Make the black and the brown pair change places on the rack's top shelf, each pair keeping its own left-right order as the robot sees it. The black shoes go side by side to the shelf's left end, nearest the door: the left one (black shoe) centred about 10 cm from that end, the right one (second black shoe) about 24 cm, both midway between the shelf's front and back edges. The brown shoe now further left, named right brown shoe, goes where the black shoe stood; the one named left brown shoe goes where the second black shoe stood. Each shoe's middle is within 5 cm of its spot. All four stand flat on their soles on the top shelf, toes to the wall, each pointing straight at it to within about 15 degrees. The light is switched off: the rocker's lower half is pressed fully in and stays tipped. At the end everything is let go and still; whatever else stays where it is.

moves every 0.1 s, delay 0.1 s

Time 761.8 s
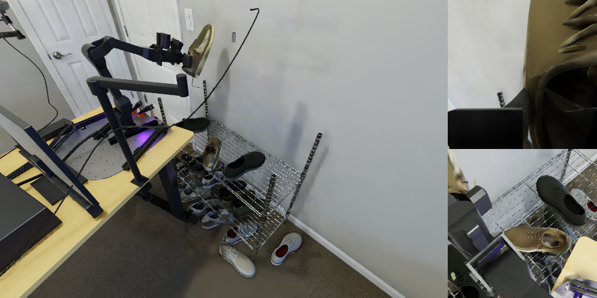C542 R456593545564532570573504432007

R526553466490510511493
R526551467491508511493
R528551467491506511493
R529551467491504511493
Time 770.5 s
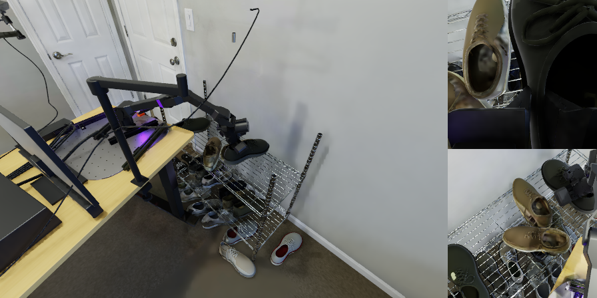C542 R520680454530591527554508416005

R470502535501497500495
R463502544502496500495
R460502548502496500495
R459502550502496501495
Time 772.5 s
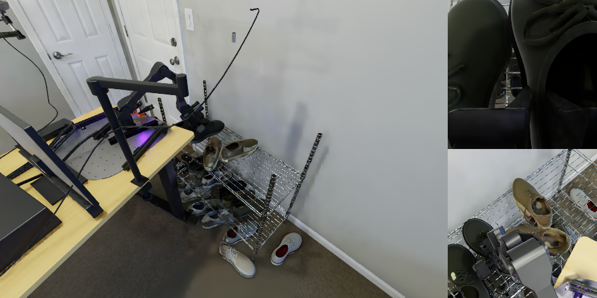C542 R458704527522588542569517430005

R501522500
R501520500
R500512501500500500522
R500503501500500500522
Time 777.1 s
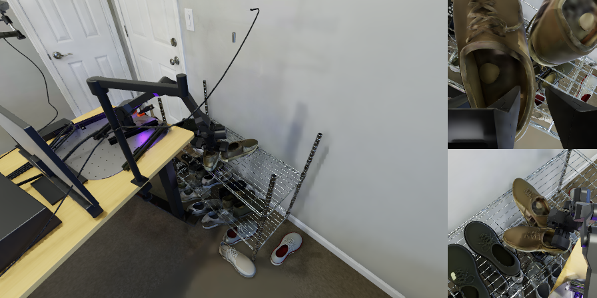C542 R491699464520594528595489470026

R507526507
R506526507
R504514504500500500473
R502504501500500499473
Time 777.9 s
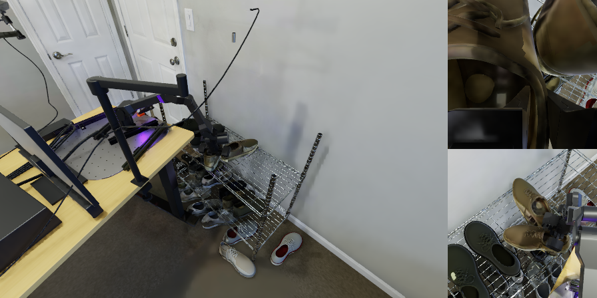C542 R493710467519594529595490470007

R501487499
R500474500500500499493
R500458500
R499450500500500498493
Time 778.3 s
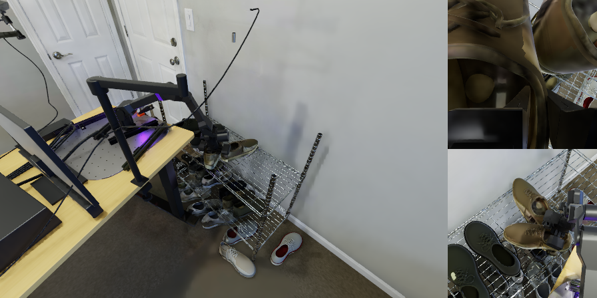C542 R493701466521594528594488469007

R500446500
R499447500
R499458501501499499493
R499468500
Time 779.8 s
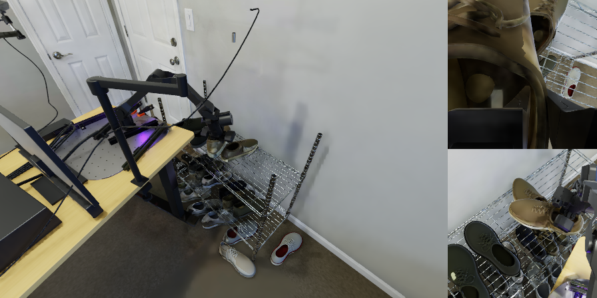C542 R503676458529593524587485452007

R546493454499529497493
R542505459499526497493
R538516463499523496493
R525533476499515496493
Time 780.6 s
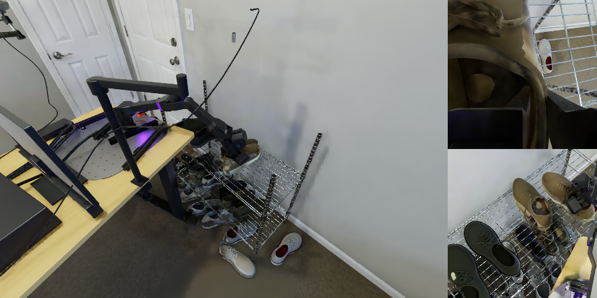C542 R525696435545589502552476418007

R501527500499500499493
R501521500
R502519499
R501511500499500499520
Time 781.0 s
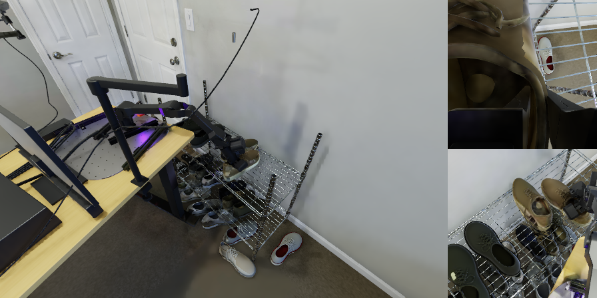C542 R525706435545589501552475418007

R500502500499500499520
R500499500500500500518
hold
hold
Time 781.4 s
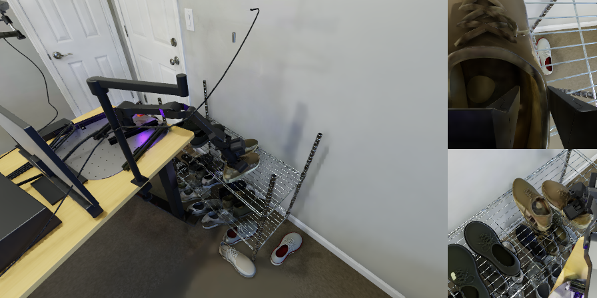C542 R526706435547588501551474418027

R498503500
R498503500
R499502500
hold
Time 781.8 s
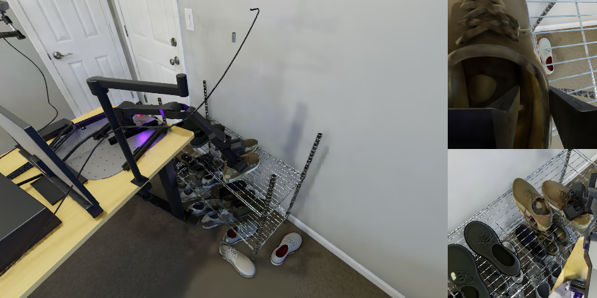C542 R526706435546589501551474418027

hold
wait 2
R493488499
R486476500
R479462501
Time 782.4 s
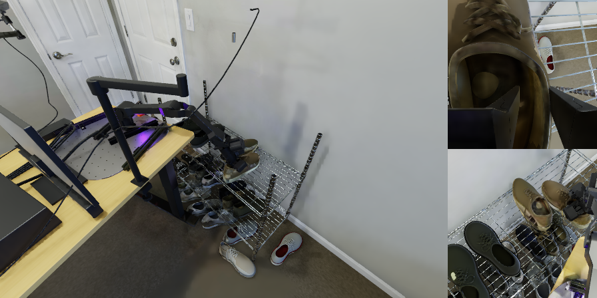C542 R524704436546589501551474418027

R475453502
R475449513500498500515
R478446522500496500515
R481444529500495500525
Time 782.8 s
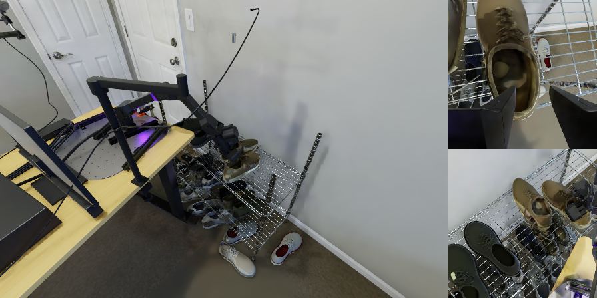C542 R515685438546589501552474419040

R481445532500495500516
R482447531500495500525
R483448530500495500514
R487459523500497500516
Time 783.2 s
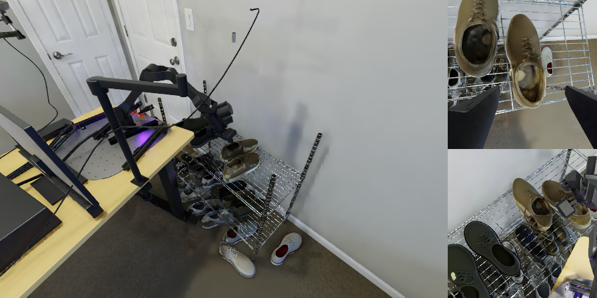C542 R508662451546589505559474423074

R490470517500498500506
R494485509500499500505
R498495502
hold
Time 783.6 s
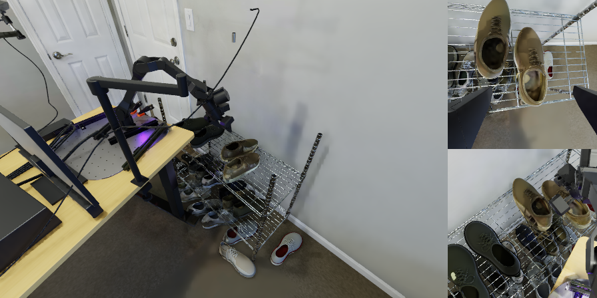C542 R505652457546589506561474425086

hold
hold
hold
hold
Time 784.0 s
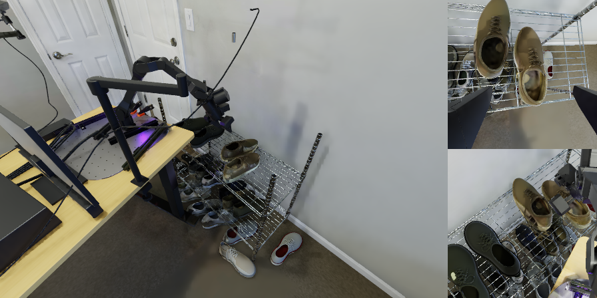C542 R505652457546589506561474425086

hold
hold
hold
hold
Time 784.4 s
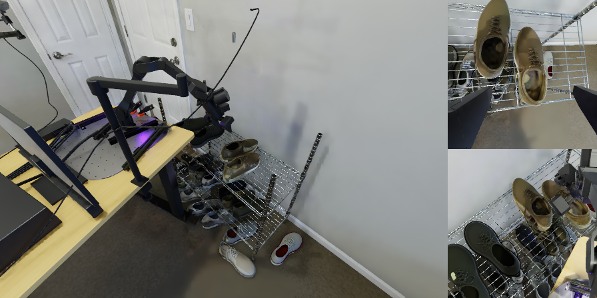C542 R505652457546589506561474425086

hold
hold
hold
hold
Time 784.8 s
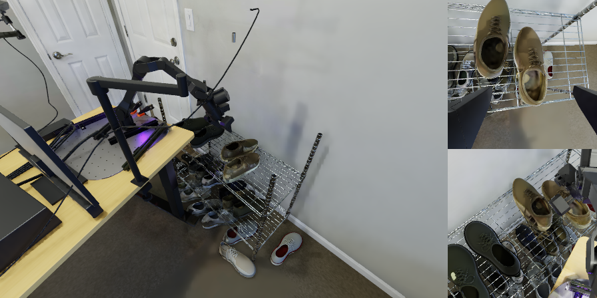C542 R505652457546589506561474425086

done
